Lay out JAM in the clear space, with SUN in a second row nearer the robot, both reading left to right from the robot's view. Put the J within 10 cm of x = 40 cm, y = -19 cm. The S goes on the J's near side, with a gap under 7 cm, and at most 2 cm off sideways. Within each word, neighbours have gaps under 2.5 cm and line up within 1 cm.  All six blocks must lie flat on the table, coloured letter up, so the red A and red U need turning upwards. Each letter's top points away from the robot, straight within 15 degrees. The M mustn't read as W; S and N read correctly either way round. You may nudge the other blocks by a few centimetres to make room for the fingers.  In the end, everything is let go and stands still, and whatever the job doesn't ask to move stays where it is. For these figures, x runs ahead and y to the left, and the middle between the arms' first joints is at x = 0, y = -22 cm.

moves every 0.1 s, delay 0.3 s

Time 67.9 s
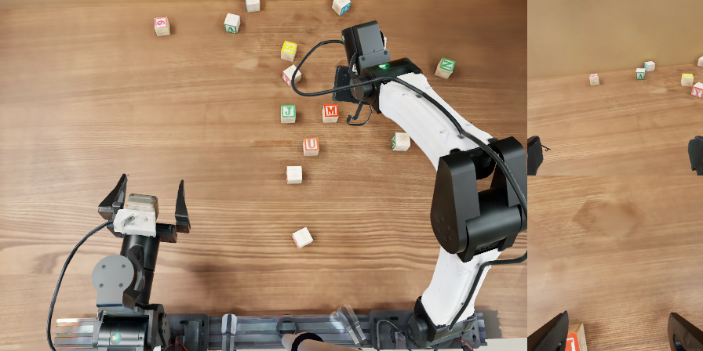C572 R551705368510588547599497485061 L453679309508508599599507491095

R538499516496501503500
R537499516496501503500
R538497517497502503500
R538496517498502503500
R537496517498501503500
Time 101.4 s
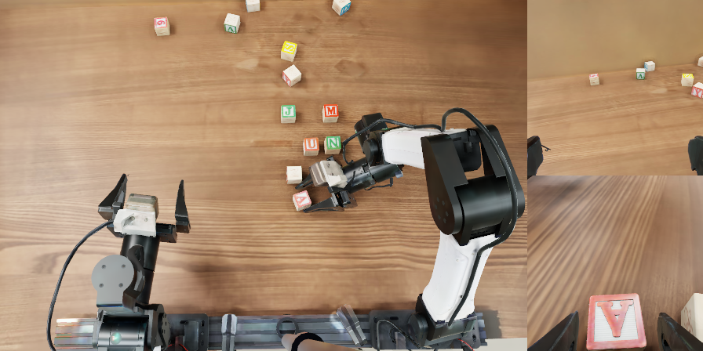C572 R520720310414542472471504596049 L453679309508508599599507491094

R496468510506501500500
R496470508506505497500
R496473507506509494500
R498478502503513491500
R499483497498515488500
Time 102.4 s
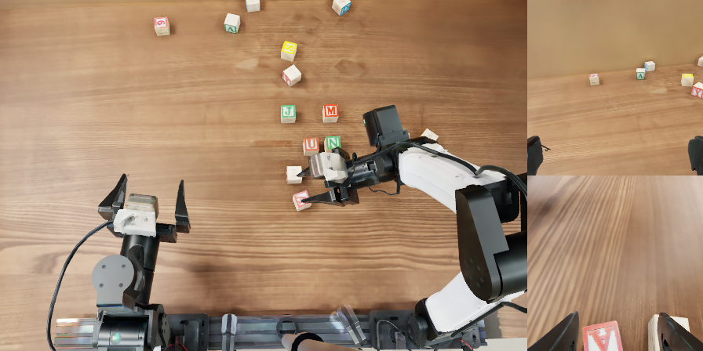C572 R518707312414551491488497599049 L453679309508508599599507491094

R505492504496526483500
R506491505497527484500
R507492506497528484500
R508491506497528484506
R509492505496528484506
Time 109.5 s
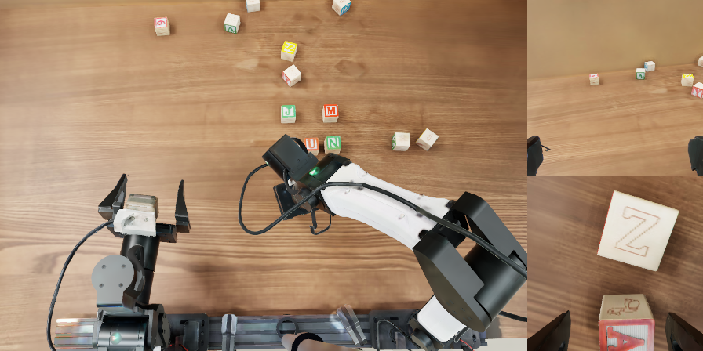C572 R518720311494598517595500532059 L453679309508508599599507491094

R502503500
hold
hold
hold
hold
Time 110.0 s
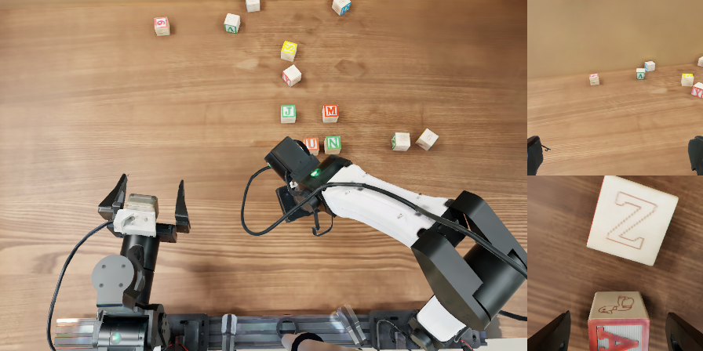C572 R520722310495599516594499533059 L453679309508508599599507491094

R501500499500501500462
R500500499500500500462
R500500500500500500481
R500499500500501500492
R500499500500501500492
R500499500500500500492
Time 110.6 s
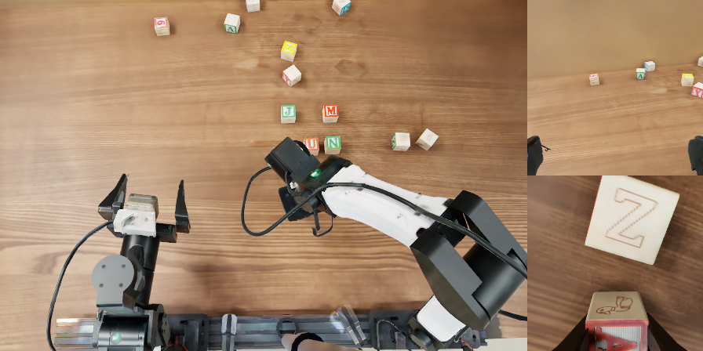C572 R520722310495599516594499533029 L453679309508508599599507491094

R497491503
R494482506
R493468508
R491456510503499503490
R493448516504493504490
R495440521505487505490
R495444531505480506490
R496452534505475507490
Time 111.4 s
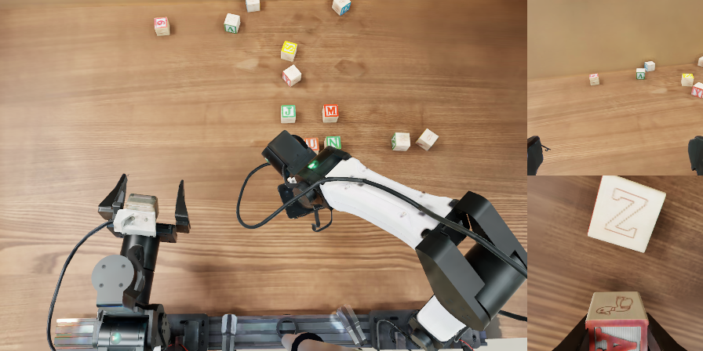C572 R521717310499599512594497534029 L453679309508508599599507491094

R497465537504472506490
R498475538502470504490
R497485539501469502490
R497490539500469502490
R497491539501469503490
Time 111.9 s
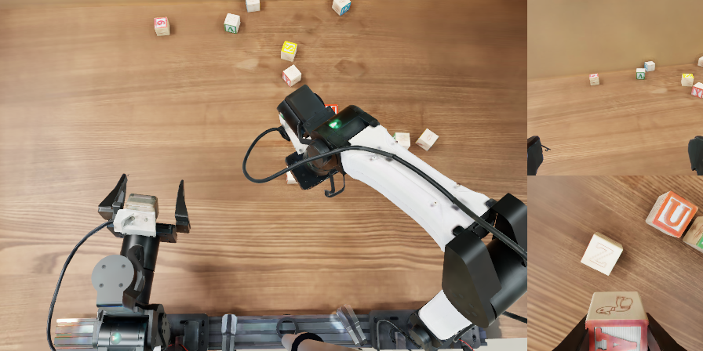C572 R522701322493599514585498553029 L453679309508508599599507491094

R497490540502469503490
R497491540502469503490
R496493540501469503490
R496497539501469504490
R497500538502469504490
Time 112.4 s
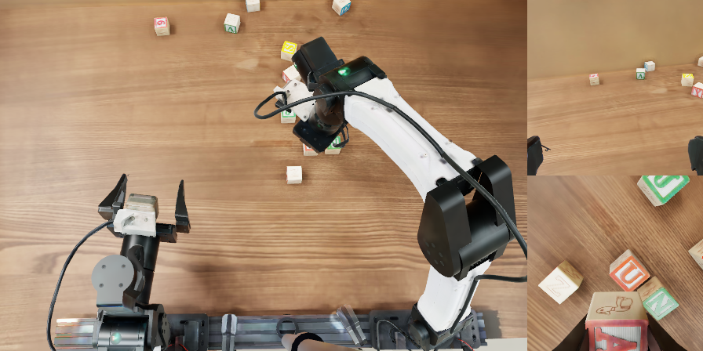C572 R524701339490599509562499578029 L453679309508508599599507491094

R497506534502469504490
R497511531502469504490
R497519522501471503490
R496523513501474503490
R495517506501479503490
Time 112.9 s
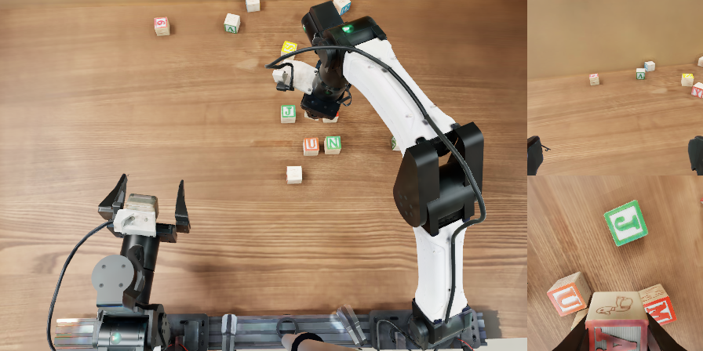C572 R526704354487599504531501595029 L453679309508508599599507491094

R493512504501484504490
R494511504501488504490
R495512502500491503490
R496513500499493503490
R496511498499495502490
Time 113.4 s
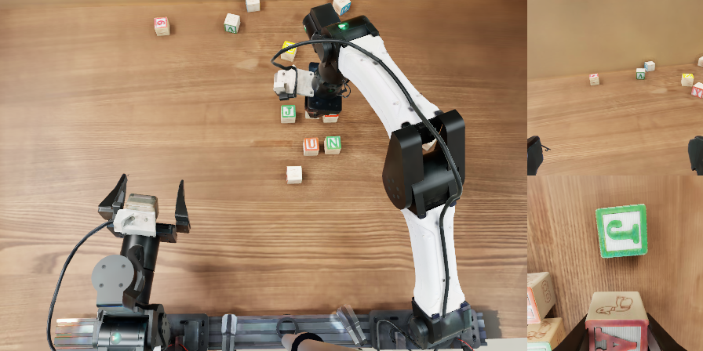C572 R526713358486599499505501600029 L453679309508508599599507491094

R496511498498497502490
R496510498498498502490
R496511499498498502490
R495510499498498502490
R496509499498499502490
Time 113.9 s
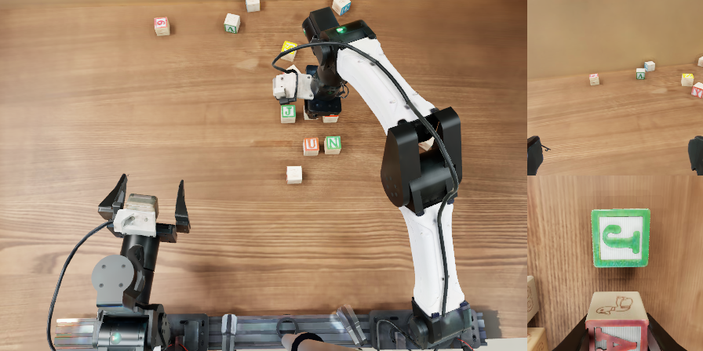C572 R526717359485599499497500600029 L453679309508508599599507491094

R496506499
R496502499
R496501498
R496501498
R496501498
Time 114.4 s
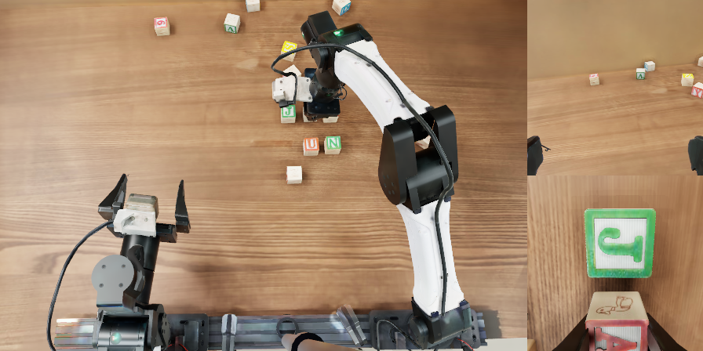C572 R526721360486599499496501600029 L453679309508508599599507491094

R496501498
R496501498
R496501498
R496501498
R496501498
R497501498
R497500498
R498500499
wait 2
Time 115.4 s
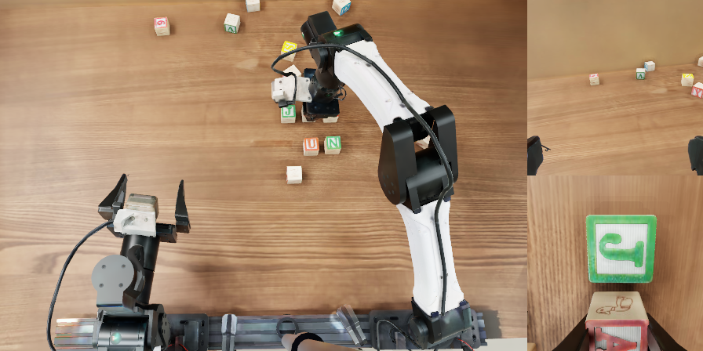C572 R525721360484599498496501600029 L453679309508508599599507491094

R499500500500500500533 L504502506495500500500
R499500499500500500533 L508504511489501501500
R498491505500500500520 L511504516490500500500
R496483510 L509494517496499500500
R496468511501501501500 L508493518501498499495
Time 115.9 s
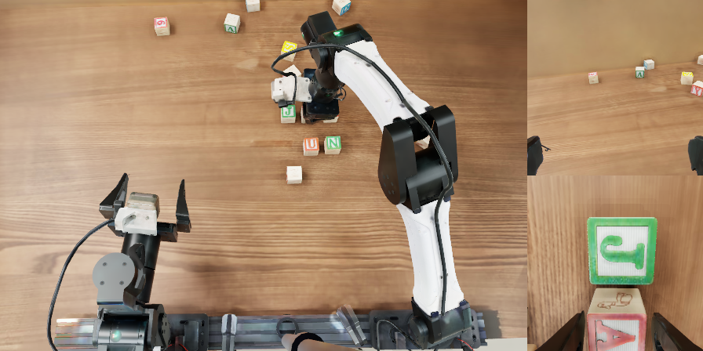C572 R525721360484599498496502600051 L454681310509512599599507490094

R497457509503503502500 L508495519502497499495
R504455502504511503500 L510498520502498498495
R511459496504519504500 L511504521502498498500
R518461489503525504500 L514507525498499499500
R519455489505528506500 L517513527492500500500
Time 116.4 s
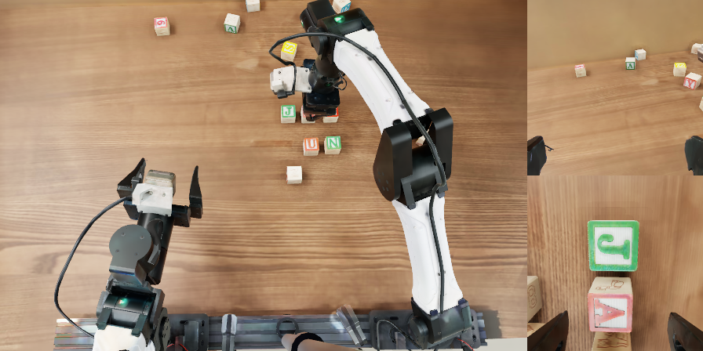C572 R525714361484599496497504600061 L459682317512517598599507487090

R517458490506528506500 L520509532491500500492
R515465489505527505500 L523496537495500499492
R512472490503522504500 L520495533496500499500
R511476490503521504500 L520497532495500499495
R512476492504521504500 L522499534494501499495
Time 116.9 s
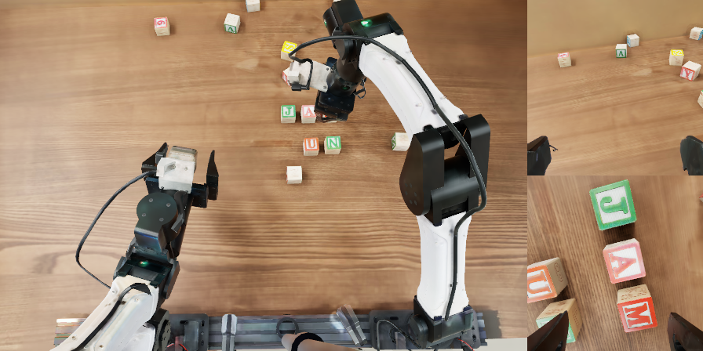C572 R532707356480598502524503597061 L467689328513526596599507485083

R513474492504521504500 L524502536493502499500
R513473493505521504500 L525503536493502499495
R513474494505521504500 L527504536492502500495
R514476493505521503500 L528504536492502500500
R514477493505521503500 L528503537493502500494
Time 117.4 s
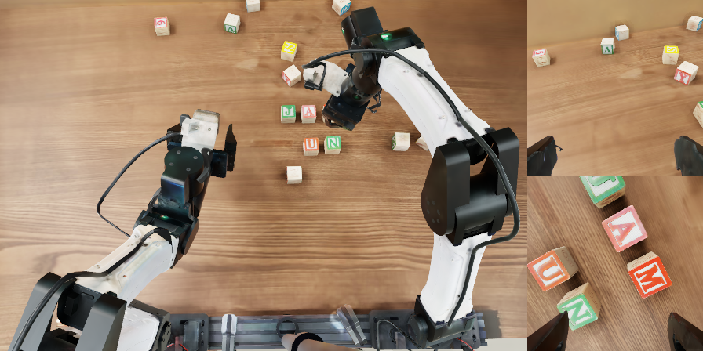C572 R537704352479597507546503589061 L475691342515537592598506482075

R515478493505522503500 L528503537493502499494
R516478494506521502500 L527503534493502499500
R518479493506522502500 L528504534493503499495
R519479493506523501500 L529504535493503500495
R518480494506522501500 L527504531494503499500
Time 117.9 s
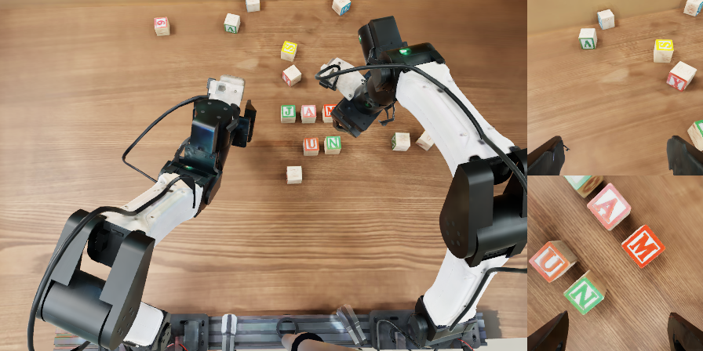C572 R542702349478596515565504576061 L484695356516549586598505479067

R519480494506523500500 L529504531493504499500
R521481492506525500500 L530506532492504499500
R519482494506522500500 L527503527494504499500
R521482494506523500500 L528505527494504499500
R523483493507525500500 L529506529493504499500
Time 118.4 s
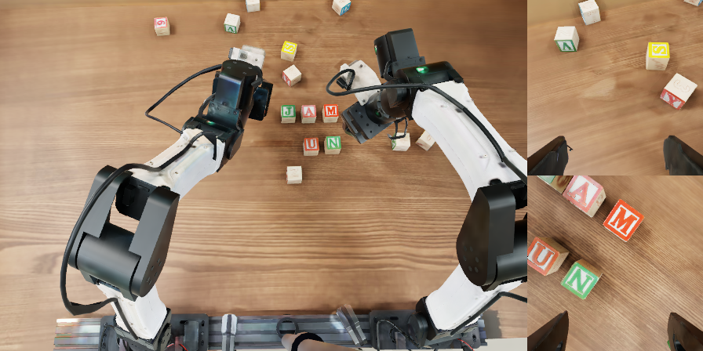C572 R547700345480595522581503559061 L492698370516560579597505476063

R520485494506521499500 L524505524496503499500
R522484494507523499500 L524507523495503499500
R523486493507524499500 L525509523494503499500
R521486493506521499500 L523506521496503498500
R521487494506518499500 L522509517497502498500
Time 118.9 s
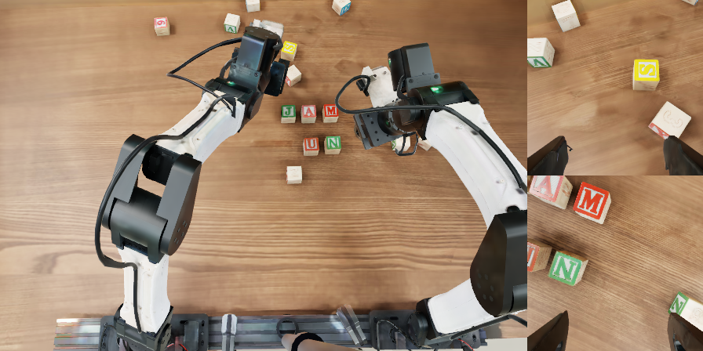C572 R553699342485594530592503538061 L500701381517567572596504473063

R520489496507516499500 L521510516497502499500
R520491494506514498500 L521510516497502499500
R518490495506512498500 L518511513497502499500
R514488498505510498500 L514507508
R510487500505507498500 L513507507
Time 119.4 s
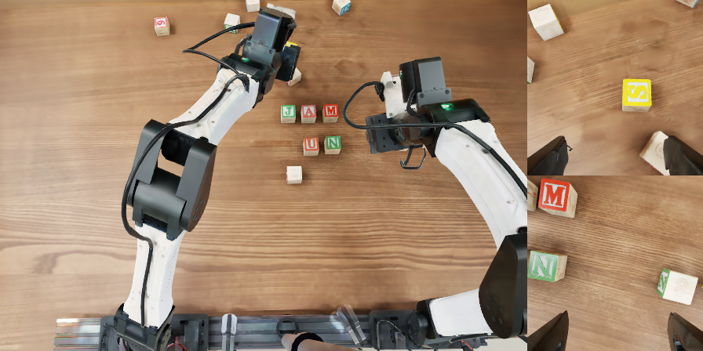C572 R559699338491593534598502519061 L506704389518571568596503472063

R507487501505506498500 L513507506
R507487501505505498500 L513509505498501499500
R507487501505504498500 L513511504497502499500
R506487501505504498500 L512510505497501499500
R506487501505504498500 L512510505
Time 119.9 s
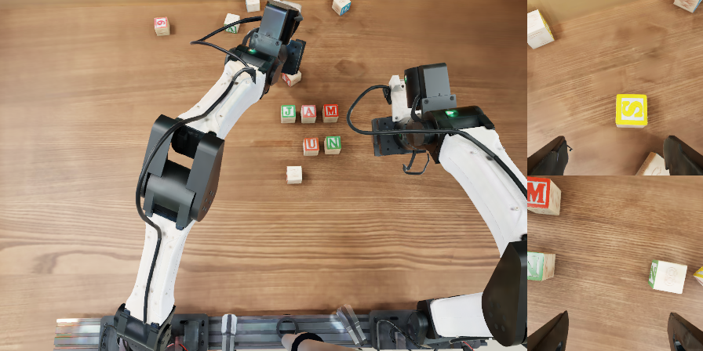C572 R561700337493593535599502513061 L508706393518572567596503471063

R506487501505504498500 L511508504
R506487501505504498500 L510507501
R506486501505504498500 L509505500
R505488501504503499500 L509505499
R503494501502502499500 L508505499
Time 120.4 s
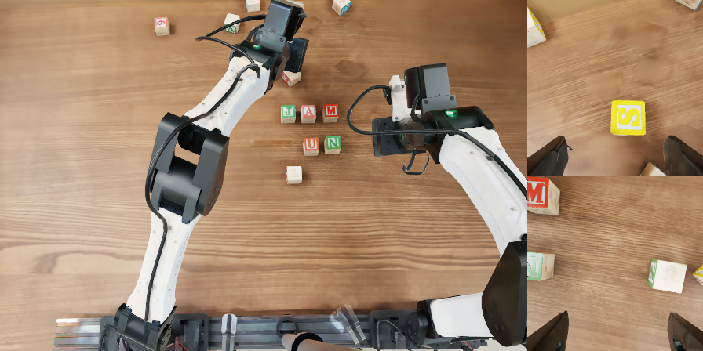C572 R561699337494593536599502513061 L510708395518573566596503471063

R502498501 L508505499
R502498501 L508505499
R502498501 L508505499
R502498501 L508505499
R502498500 L508505499
R502498500 L507505499
R501498500 L505504499
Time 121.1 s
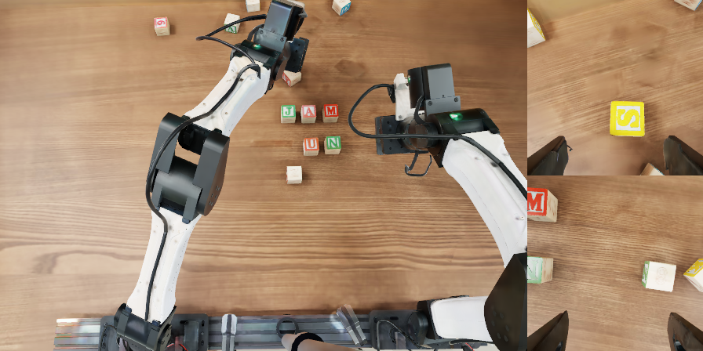C572 R562697337495592539599501511061 L510708396518573566596503471063

R501498500 L502501500
R501498500
R501498500
R501498500
R501498500
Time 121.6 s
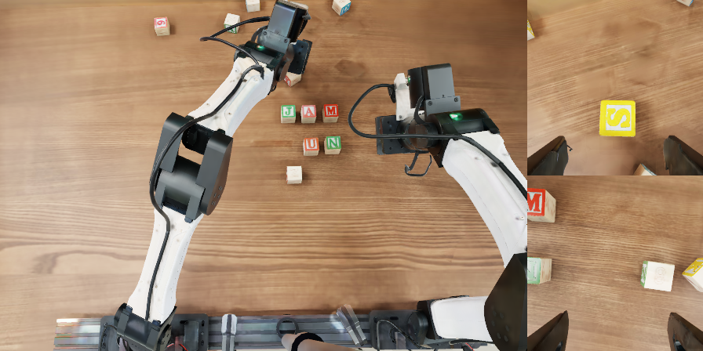C572 R563697337496592539599500510061 L512709395519574565595502470063

R501498500
R500498500
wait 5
L500505503
L502509507
L503515511501501500500
L503518511
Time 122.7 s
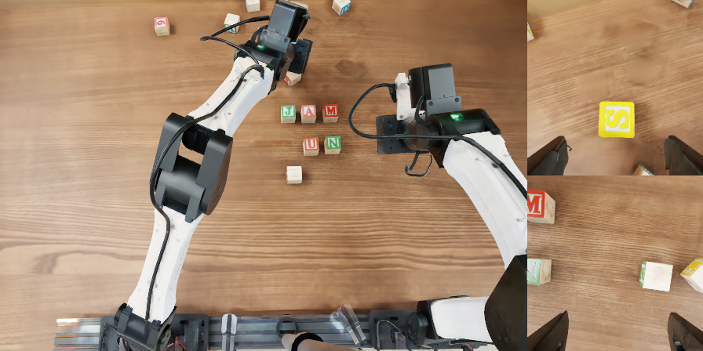C572 R563696337496592539600500510061 L512709395519574565595501470063

L501514509
L501509510
L501504511
L500503511503500499500
L499505509
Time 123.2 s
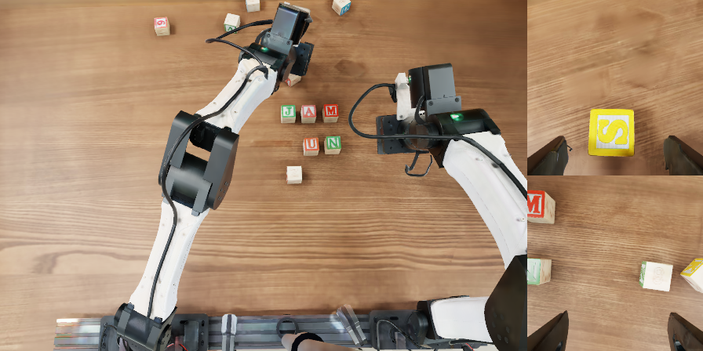C572 R563696337496592539600500510061 L514716398519575564595501470063

L499506509
L499504509
L499504510
L499502508
L498501505
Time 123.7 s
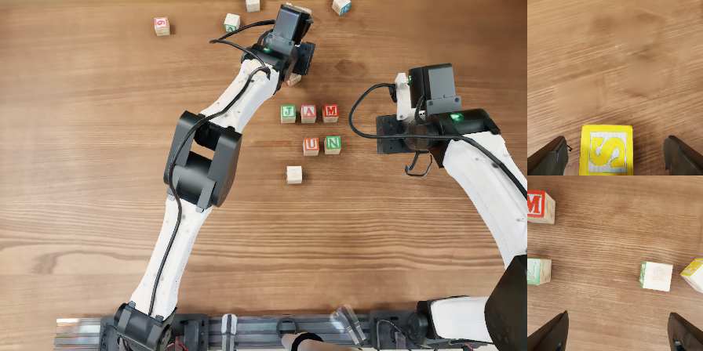C572 R563696337496592539600500510061 L515719400520574565595501470063

L497500503
L496499503
L496500502
L496501502
L496501502
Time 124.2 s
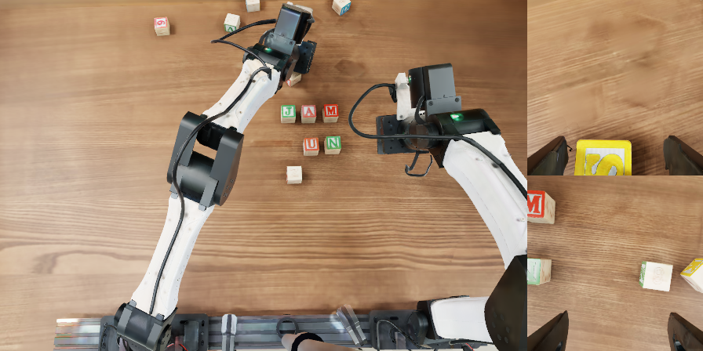C572 R563696337496592539600500510061 L516720402521573566595500470063

L496501502
L496501501
L496501501
L496501501
L496501501
L495501502
L496501501
L498501500
hold
hold
L498501500
L498501500
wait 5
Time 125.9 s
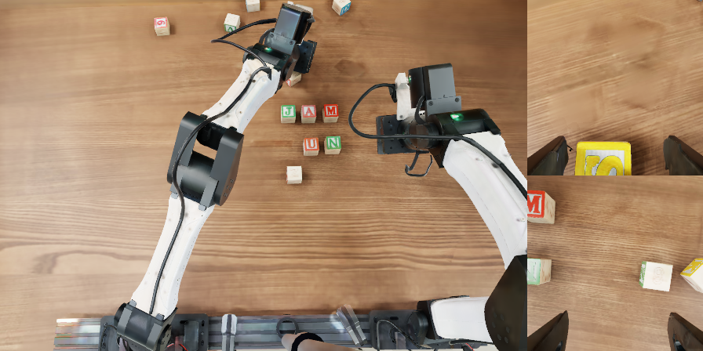C572 R563696337496592539600500510061 L516720402521573566595501469063

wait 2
L499501500500499500460
L499501500500500500460
L499501500500500500479
L499501499499500500492
L498501499499499500492
L499501500500499500492
L501492503
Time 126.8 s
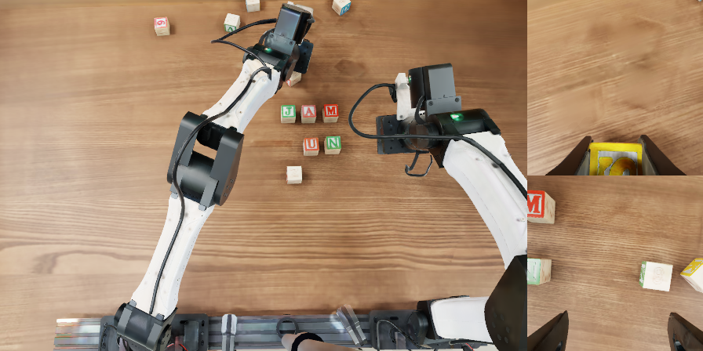C572 R563696337496592539600500510061 L516720403521572566595501469029

L502484506
L503469506500500500490
L504458506
L503450495503506499490
L502447484503511498490
L501453469502516499490
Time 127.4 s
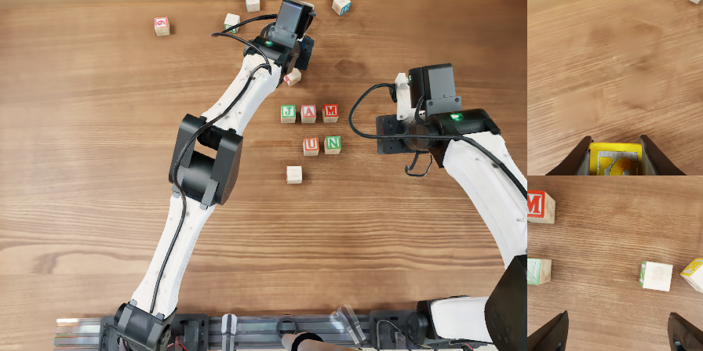C572 R563696337496592539600500510061 L516716402520575564595501469029

L502448466505520497490
L503453462506522496490
L504464458505524497490
L505475468503519498490
L506478468503520498490
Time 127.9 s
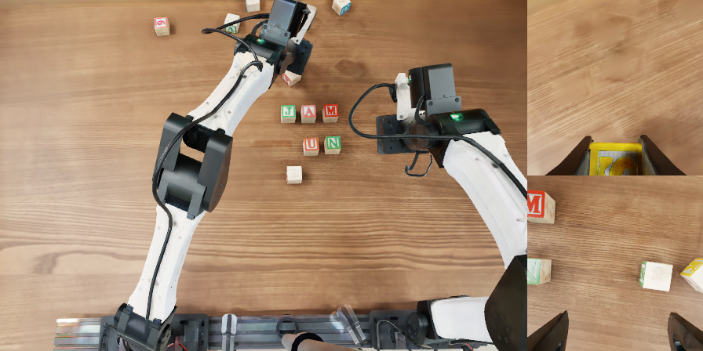C572 R563696337496592539600500510061 L516708393529576558589501455029

L506477465504522498490
L504475472504517497490
L505470471506519496490
L505471466506521496490
L504474472505517497490
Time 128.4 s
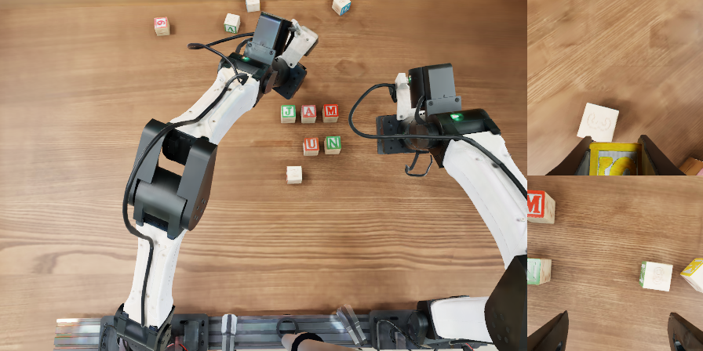C572 R563696337496592539600500510061 L516708378543577547575499434029

L505474470505519497490
L504477465504521497490
L503478471504518497490
L503480468504519497490
L503483462504521497490
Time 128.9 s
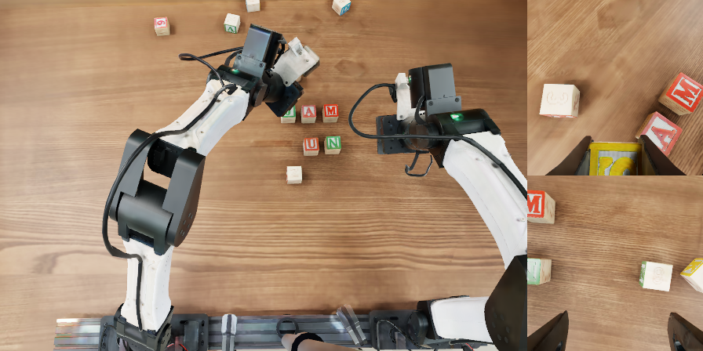C572 R563696337496592539600500510061 L516706366554576537559498419029

L502484468503518497490
L502488468504519496490
L501493465504521496490
L500494469503518497490
L501500474503518497490
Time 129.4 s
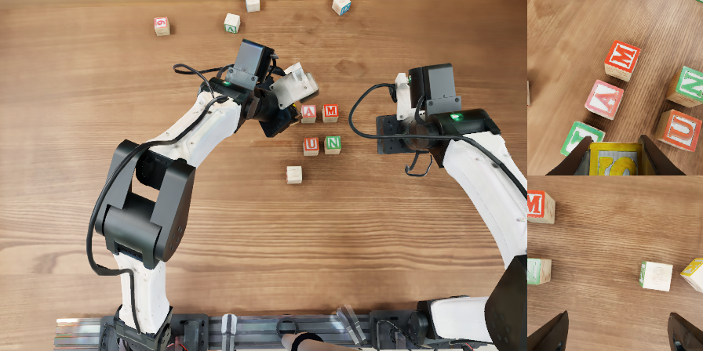C572 R563696337496592539600500510061 L516706353561575524539497408029

L501503479504517496490
L501506481503515496490
L502509486502513497490
L503511491501510497490
L502515494500508498490
